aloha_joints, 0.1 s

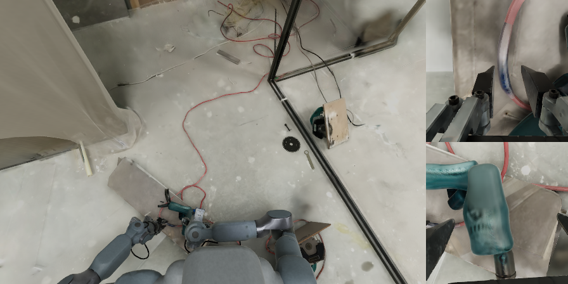R joints -25 80 -62 101 110 17 86, 279 105 172, 29 7 -96, -24 -96 -14, 101. L joints 74 -30 7 -96 -138 6 -31, 288 282 67, 24 -29 -93, 81 -47 36, 27. Camera 78 17 1524, 45 -1 -90, -3 -100 0
[1.284, -0.526, 0.122, -1.675, -2.408, 0.097, -0.540, 0.27, -0.441, 1.389, -1.082, 1.760, 1.913, 0.302, 1.495, 1.00]

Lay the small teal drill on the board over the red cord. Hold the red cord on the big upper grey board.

[1.344, -0.424, 0.083, -1.773, -2.467, 0.070, -0.532, 0.28, -0.384, 1.265, -1.066, 1.876, 1.972, 0.280, 1.483, 1.00]
